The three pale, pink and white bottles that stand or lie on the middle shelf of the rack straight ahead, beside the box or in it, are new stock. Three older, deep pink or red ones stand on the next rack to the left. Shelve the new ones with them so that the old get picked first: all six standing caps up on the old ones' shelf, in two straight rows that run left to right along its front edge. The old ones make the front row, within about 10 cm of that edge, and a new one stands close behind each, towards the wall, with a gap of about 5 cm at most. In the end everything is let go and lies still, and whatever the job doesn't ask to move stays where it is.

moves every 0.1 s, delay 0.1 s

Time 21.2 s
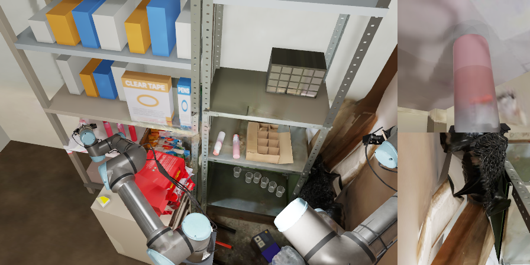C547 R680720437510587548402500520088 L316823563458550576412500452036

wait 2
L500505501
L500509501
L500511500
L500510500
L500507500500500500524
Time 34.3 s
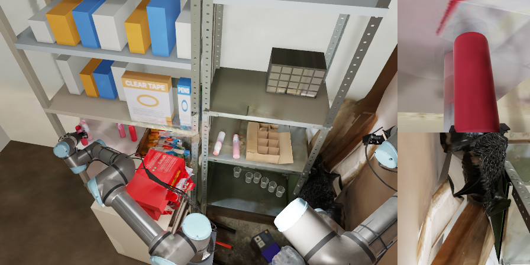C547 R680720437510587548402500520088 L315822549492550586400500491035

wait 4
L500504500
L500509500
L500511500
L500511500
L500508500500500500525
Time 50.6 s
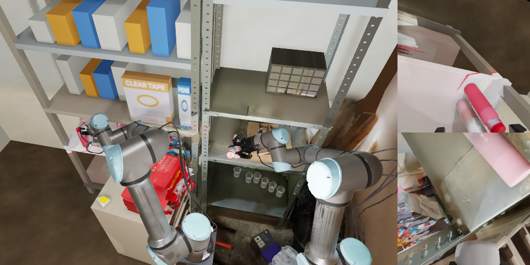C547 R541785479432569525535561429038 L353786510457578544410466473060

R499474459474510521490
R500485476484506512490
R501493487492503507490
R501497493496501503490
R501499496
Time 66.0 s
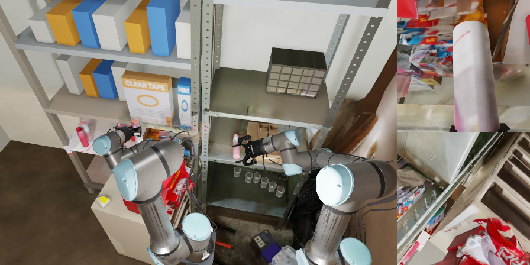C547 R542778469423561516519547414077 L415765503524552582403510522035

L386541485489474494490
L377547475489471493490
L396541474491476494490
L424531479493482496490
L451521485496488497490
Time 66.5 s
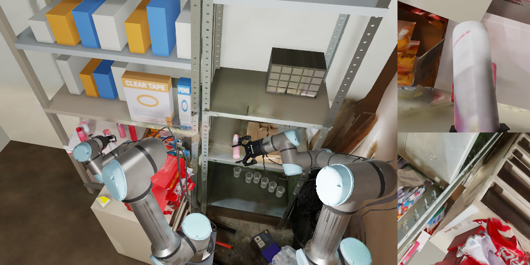C547 R542778469423561516519547414077 L379778497505560580402518492035

L473512491497493498490
L487507496499497499490
L494504498
L497503499
L499502500
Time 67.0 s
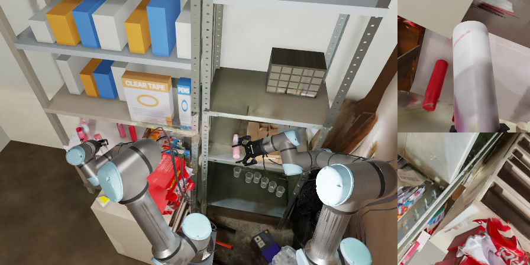C547 R542778469423561516519547414077 L370782494500562578403520484035

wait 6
L497501505
L487505520501499502490
L472512541502499504490
L457521566504499507490
L445532589506498509490
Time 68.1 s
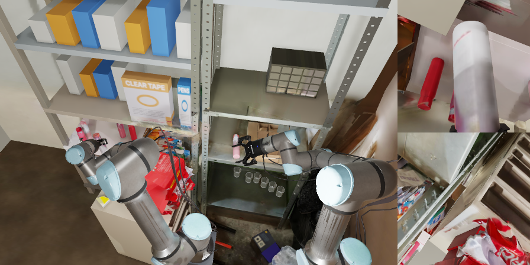C547 R542778469423561516519547414077 L367783498499562579403519484035

L439544608508498511490
L452538588507498509490
L454547594508498509490
L459556596509498509490
L463565601510498510490
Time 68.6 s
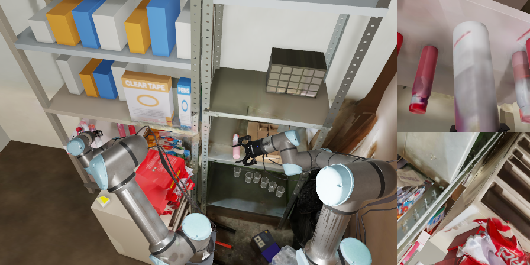C547 R542778469423561516519547414077 L350794525491556583402510483034

L470571600511498510490
L479571590511498509490
L487564574510498508490
L493550553508498506490
L497534534505499504490
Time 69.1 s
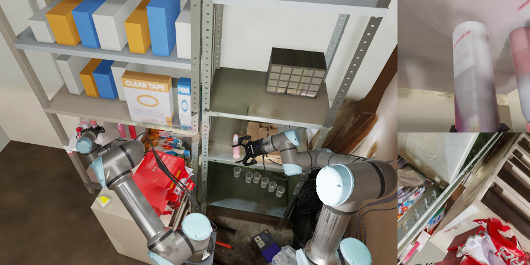C547 R542778469423561516519547414077 L340814552485546588402502482034

L499520519503499502490
L500510509
L500505504
L500502502
hold
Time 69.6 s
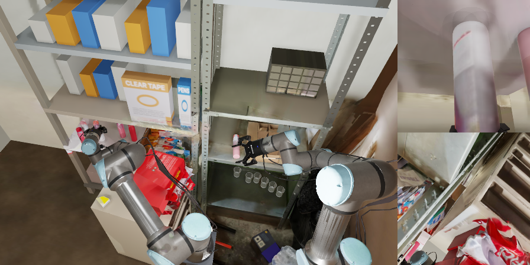C547 R542778469423561516519547414077 L339820559483542589402500481035

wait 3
L500504500
L500508500
L500510500
L500510500
L500507500500500500525
L500504500500500500525
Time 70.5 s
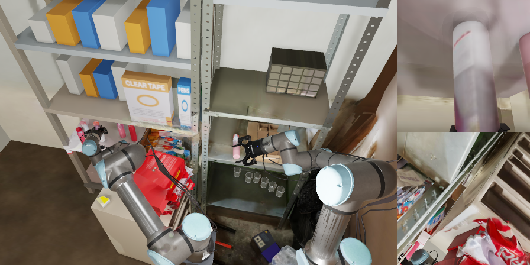C547 R542778469423561516519547414077 L339822559483542589402500481035

L500502500500500500525
L500501500500500500525
L501496494500500500523
L502493488500500500508
L504484474
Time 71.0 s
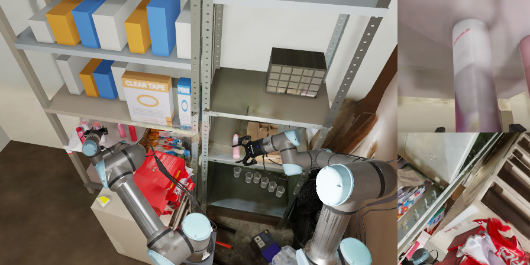C547 R542778469423561516519547414077 L340823559483542589402500481060

L505472462
L514466459500505499500
L523462459501511499500
L531460461501515498500
L537460464501519498500
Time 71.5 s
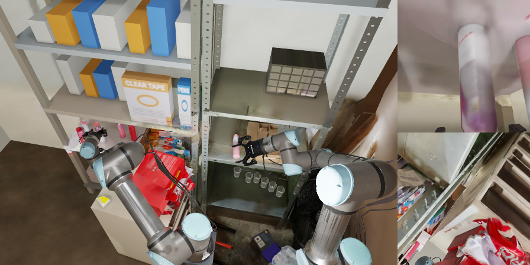C547 R542778469423561516519547414077 L343816549486542590401501484059

L529469473501515498500
L521478481501511498500
L512486489501506499500
L506492494
L502495496
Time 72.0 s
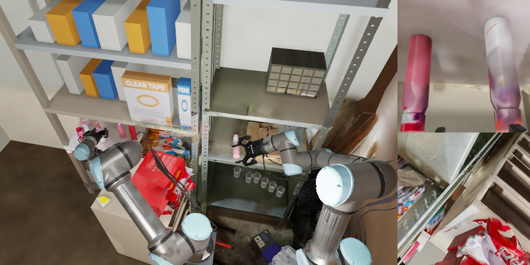C547 R542778469423561516519547414077 L351809542499541591400503498059

L501496498
L500496498
L500497499
L500497499
L500497499
L500497499
L500497499
L499497499
L499498499
hold
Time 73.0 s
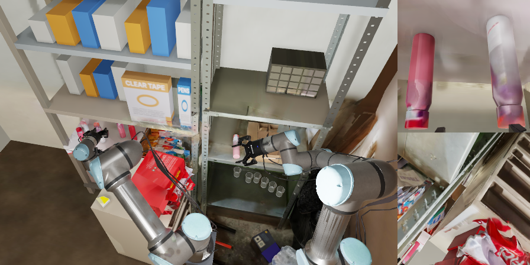C547 R542778469423561516519547414077 L352808542500541591400503499059

hold
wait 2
L511509513499506501500
L537528539498520502500
L564545562499533503500
L573551566499537503500
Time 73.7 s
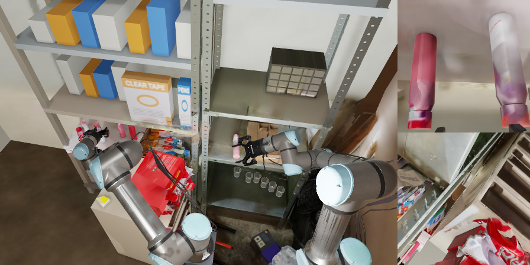C547 R542778469423561516519547414077 L354809545505542591400502504059

L560540552500529502500
L541527533500520501500
L524516518500511500500
L512509509500505500500
L506506505
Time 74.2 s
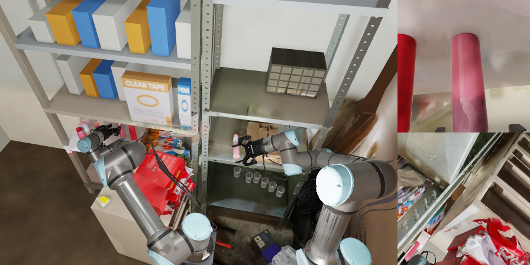C547 R542778469423561516519547414077 L369819559528543586405500531059

L503504502
L502503501
L502503501
L502503501
L502503501
L501503501
L501502500
hold
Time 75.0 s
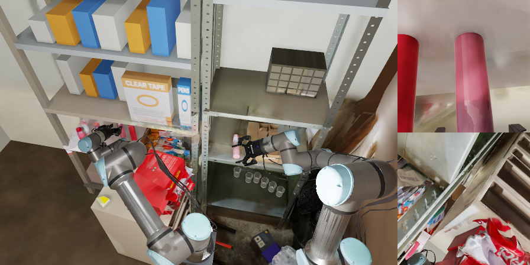C547 R542778469423561516519547414077 L370820560529543586405500532059

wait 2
L501502505
L503505510
L505507515
L506509518
L507510520
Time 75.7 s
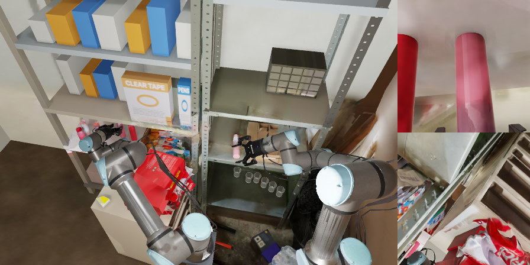C547 R542778469423561516519547414077 L371821562529543586405500532059

L508510521
L506508517
L505507515
L504506513
L503504509500500500460
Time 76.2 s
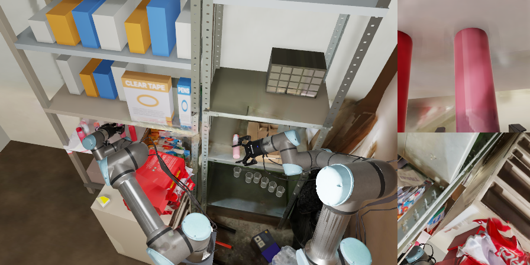C547 R542778469423561516519547414077 L373824568529543586405500532059

L502503506500500500460
L501501504500500500460
L500501502
L500500501500500500467
L500500501500500500482
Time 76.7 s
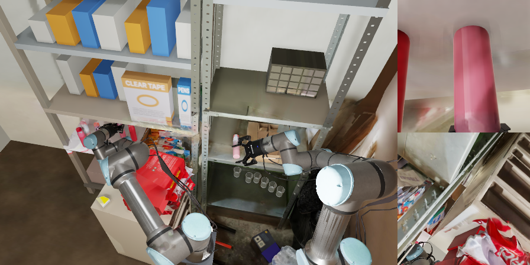C547 R542778469423561516519547414077 L373825569529543586405500532035

L500500500500500500482
L500500500500500500483
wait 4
L495484488
L490468475
L479456462502501500490
L468447454504502501490
L461445450506502501490
